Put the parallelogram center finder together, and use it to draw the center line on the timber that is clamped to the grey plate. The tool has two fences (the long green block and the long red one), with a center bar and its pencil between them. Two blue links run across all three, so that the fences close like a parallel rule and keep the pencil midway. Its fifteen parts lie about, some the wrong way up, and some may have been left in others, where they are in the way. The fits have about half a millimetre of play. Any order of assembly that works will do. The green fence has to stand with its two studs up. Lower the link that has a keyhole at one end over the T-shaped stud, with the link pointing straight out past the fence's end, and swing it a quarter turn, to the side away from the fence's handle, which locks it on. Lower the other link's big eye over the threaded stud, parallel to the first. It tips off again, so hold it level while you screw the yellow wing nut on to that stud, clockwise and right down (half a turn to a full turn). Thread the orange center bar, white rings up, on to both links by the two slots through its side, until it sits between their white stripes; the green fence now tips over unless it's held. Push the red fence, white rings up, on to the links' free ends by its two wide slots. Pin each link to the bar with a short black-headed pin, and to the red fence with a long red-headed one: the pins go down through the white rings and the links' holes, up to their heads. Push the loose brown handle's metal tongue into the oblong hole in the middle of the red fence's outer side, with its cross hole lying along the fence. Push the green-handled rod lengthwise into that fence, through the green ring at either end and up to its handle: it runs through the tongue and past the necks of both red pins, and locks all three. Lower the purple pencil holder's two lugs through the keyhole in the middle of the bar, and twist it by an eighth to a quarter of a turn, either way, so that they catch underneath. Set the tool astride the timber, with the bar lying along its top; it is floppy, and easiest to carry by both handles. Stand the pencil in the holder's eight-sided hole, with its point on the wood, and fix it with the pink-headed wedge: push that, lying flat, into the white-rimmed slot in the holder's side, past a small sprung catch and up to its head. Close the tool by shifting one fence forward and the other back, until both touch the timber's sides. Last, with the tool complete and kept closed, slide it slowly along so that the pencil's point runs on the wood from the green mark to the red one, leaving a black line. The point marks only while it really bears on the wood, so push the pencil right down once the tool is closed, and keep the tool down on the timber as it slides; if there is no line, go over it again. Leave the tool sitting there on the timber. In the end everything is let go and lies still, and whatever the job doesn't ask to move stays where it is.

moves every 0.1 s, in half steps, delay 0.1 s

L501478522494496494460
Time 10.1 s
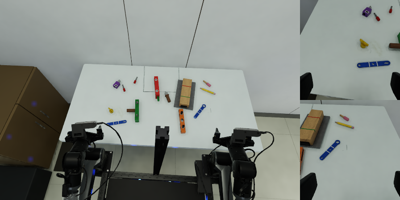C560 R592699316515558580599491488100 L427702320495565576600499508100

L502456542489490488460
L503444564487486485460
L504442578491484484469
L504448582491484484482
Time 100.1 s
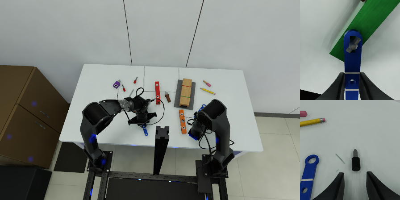C560 R594749357559551563572502431028 L491745340506598484594499533018

L516500505500466500490
L518500507500462500490
L516500507500468500490
L516500509498466500490
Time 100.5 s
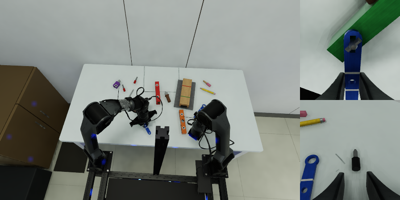C560 R594749357559551563572502431028 L493746340509598485587499550018

L516500509500462500490
L514498509500468500490
L514500509500466500490
L515500513500462500490
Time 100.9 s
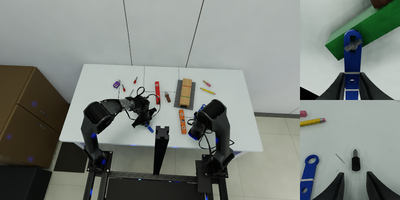C560 R594749357559551563572502431028 L495746342512598487576499565018

L513500511500468500490
L513498511498466500490
L513498515498462500490
L513500513500468500490
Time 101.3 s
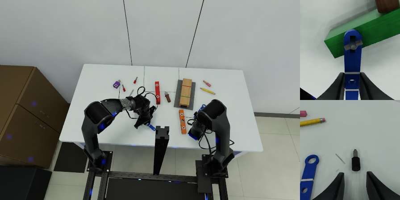C560 R594749357559551563572502431028 L496746343513598489564500577018

L513500515500464500490
L511498515500462500490
L509498514500468500490
L509500516500466500490
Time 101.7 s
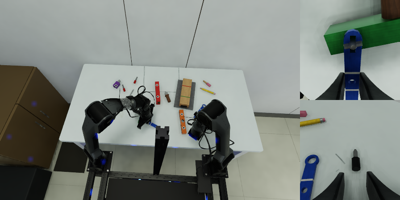C560 R594749357559551563572502431028 L498746345516598492548500588018

L509500518500462500490
L507498516500470500490
L504500510500482500490
L504500506502492502490
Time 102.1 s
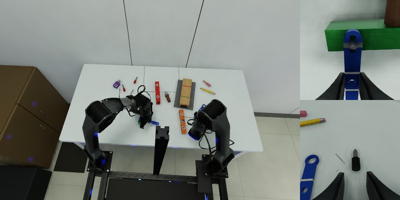C560 R594749357559551563572502431028 L499745347517598494532500595018

L504500504
L502500504
L504500502
hold
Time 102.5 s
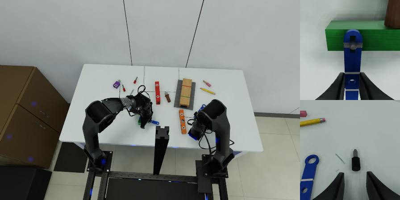C560 R594749357559551563572502431028 L499746348517598495529500596018

hold
hold
hold
hold
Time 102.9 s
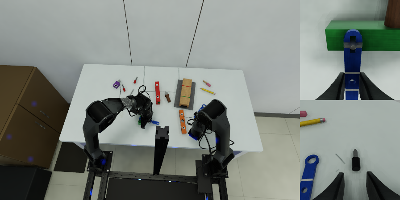C560 R594749357559551563572502431028 L499746348516599495529500596018

hold
R485488515496498504512 L500498500500500500516
R469478530490498508512 L500498500500500500516
R452482538488496509506 L498488500500500500512
R446492539488496509500 L498478504
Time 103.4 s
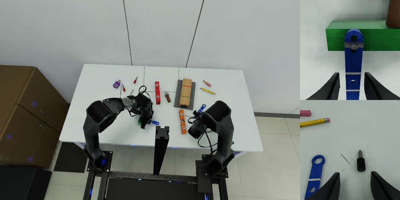C560 R591746359556554562573502432039 L499746347516599495530500596031

R450498532490496506500 L496472504
R457500526492496506500 L494470502
R467500520496498506500 L492474502
R471506515496498506500 L490474502
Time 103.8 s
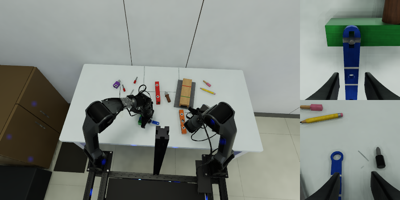C560 R585746363554559560574500433040 L500744348516599495530500595032

R475508511496498506500 L490472502
R476512509496498506500 L490470502
R478514509494496504500 L490470504
R478514509494496504500 L490472504
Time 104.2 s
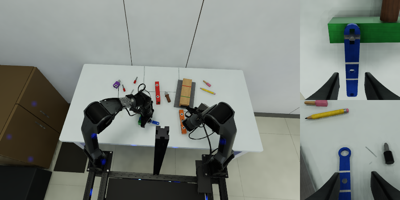C560 R581747365552562559574502433040 L500741348516599495530500595032

R478514507494496504500 L488474505
R480514507496498504500 L488474505
R484510507 L490478504
R488508507 L490484504
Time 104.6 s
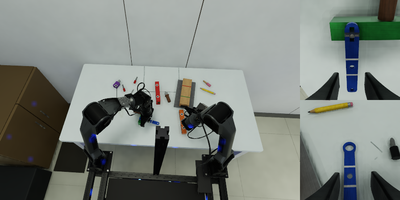C560 R579749365550564558575501434040 L499739348516599495531500595032

R492504504 L490486504
R492504504 L492488504
R492504504 L490488504
R492504504 L492488504
R494504504 L494490502
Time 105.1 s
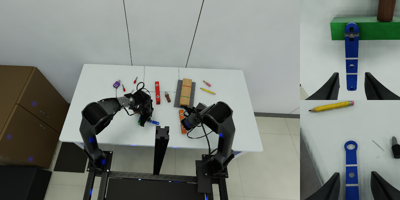C560 R579749366550565558575502434040 L499738348516599495530500595032

R496502502 L496494502
hold
hold
hold
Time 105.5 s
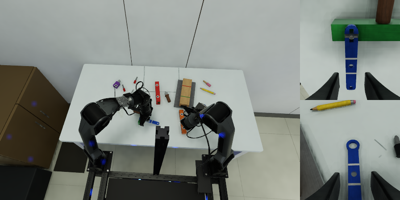C560 R578749366549565558575502434040 L498737348516599495529500596032

hold
R506508506
R511514512
R511514514
R513512515
R511510515
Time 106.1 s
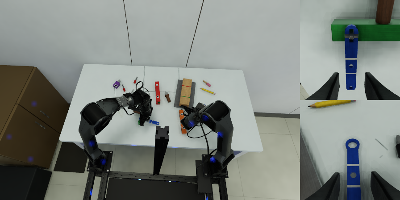C560 R579752367550565557576500435040 L498737348516599495529500596032

R509508514
R509508514
R509508514
R509506514
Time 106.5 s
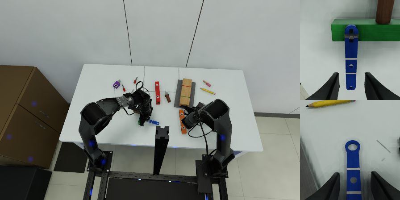C560 R580753368549565557576500434040 L498737348516599495529500596032

R507506512
R504502508
R504500506
R502500504
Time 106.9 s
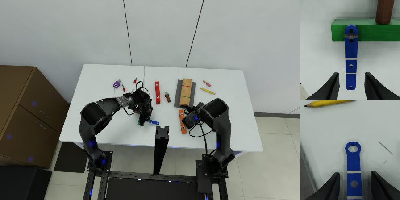C560 R581755369549565557576500435040 L498737348516599495529500596032

R502500504
R502500504
R502498504502502502491
R502498504500502500491
R502498502500500500495
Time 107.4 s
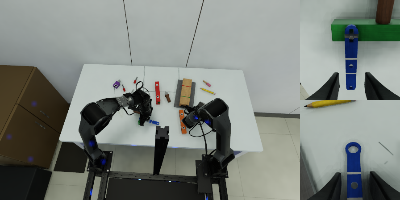C560 R581755370549565558575501434034 L498737348516599495529500596032

hold
hold
hold
R500500498500500500469
R500500498500500500469
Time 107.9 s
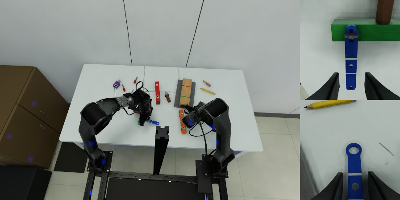C560 R581755370549565558575501434025 L498737348516599495529500596032

R500500500500500500483
R500500500500500500483
R502500498500500500483
R500500500
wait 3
R500476498
R498454498
R522446509
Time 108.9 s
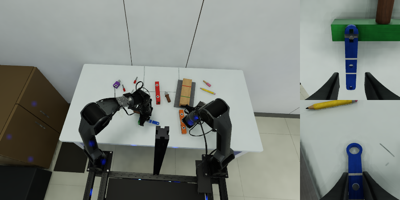C560 R581753371549565558576502435018 L498737348516599495529500596032

R549452520498506498490
R547470518
R547490520
R541502526500504500490
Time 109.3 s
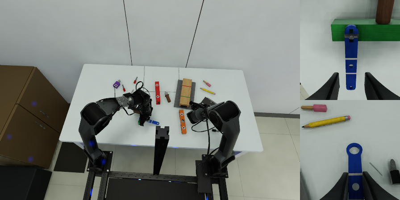C560 R588746372551565556574500432018 L498737348516599495529500596032

R535504526
R523514523
R513524517
R507522514504502502490
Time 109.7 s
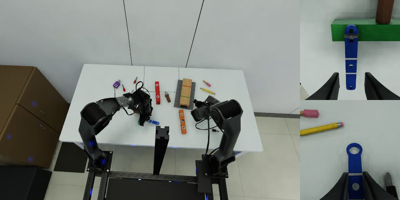C560 R594748375552566555573499432018 L498737348516599495529500596032

R501520512
R498516510
R498514510
R500512510
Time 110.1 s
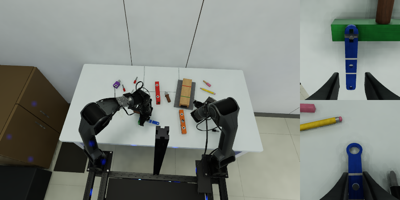C560 R594752375551566555573500431018 L498737348516599495529500596032

R500512510
R502510510
R502506510
R502504508
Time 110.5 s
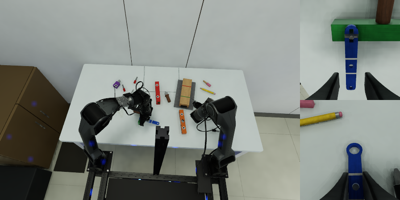C560 R594754375551566555573501431018 L498737348516599495529500596032

R500502506
R500502506
R500502506
R500502506
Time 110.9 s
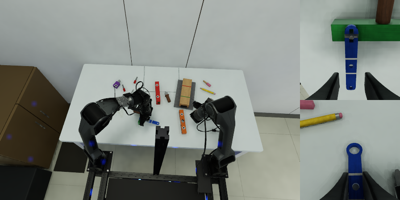C560 R594754376552565555573501431018 L498737348516599495529500596032

R500502506
R500502504
hold
hold
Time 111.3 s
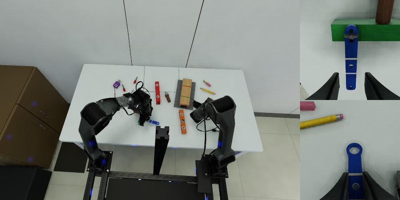C560 R594754376552565556572501431018 L498737348516599495529500596032

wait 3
R500502498498500500516
R500502498498500500516
R500500500498500502512
hold
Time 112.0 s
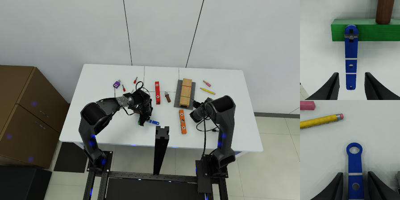C560 R594755377552565555572501431031 L498737348516599495529500596032

hold
hold
hold
R489490488
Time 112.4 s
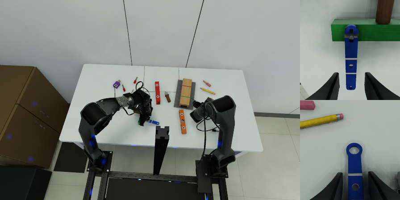C560 R594755377552565555573501431032 L498737348516599495529500596032

R479478481502498500500
R470464469
R466456462
R470454465504500494500
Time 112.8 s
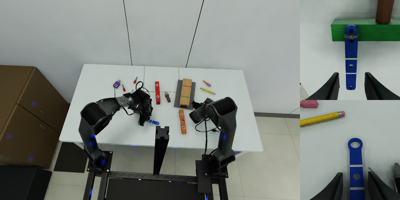C560 R591752374550567555573502431032 L498737348516599495529500596032

R477454471506502490500
R475470471513502481508
R474484469519502477508
R476492469521502479500
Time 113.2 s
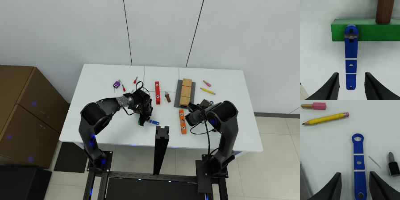C560 R584747369552563558573502432037 L498737348516599495529500596032

R489502473517504483500
R499506478513502485500
R503508484511502487500
R503506486510502490500
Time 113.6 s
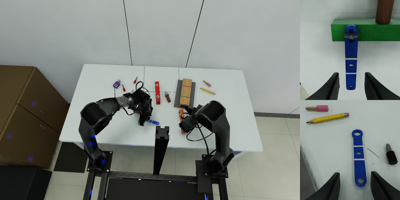C560 R581749365557554562572502431039 L498737348516599495529500596032

R503504488510500490500
R503504488510500490500
R502504490510500492500
R504500492508500492500
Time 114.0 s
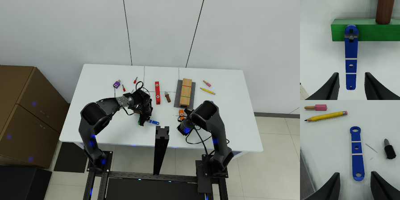C560 R580751364559551563572502431039 L498737348516599495529500596032

R504496494506498492500
R506492496504498494500
R506492498504498494500
R506490498504500494500
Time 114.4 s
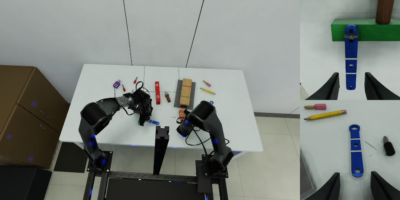C560 R580752363559550563572503431039 L498737348516599495529500596032

R504490500504498494500
R504492500504498496500
R504496498
hold
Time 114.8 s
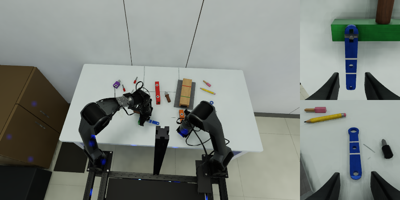C560 R581751363560547564572502431039 L498737348516599495529500596032

hold
hold
hold
hold
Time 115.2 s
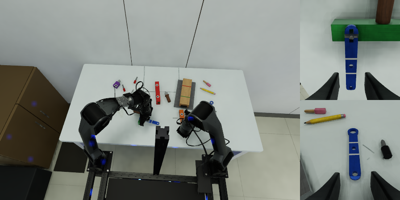C560 R581751363560547565572503431039 L498737348516599495529500596032

hold
R508504508
R515508513
R517508515498502500500
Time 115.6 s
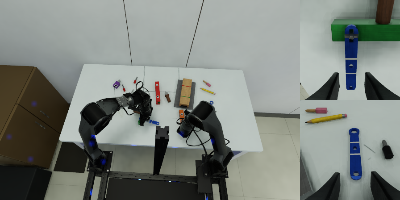C560 R581751363560547565573502432039 L498737348516599495529500596032

R517510513
R515510513
R511510514
R509508514
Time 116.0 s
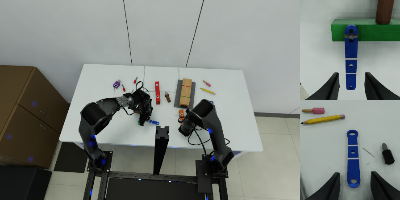C560 R584752365561547564573501431039 L498737348516599495529500596032

R507508512
R507508512
R507508512
R504506510
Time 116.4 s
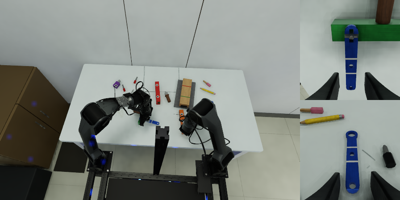C560 R586753366561547564573500431039 L498737348516599495529500596032

R500506508
R498504506
R498504506
R498502506
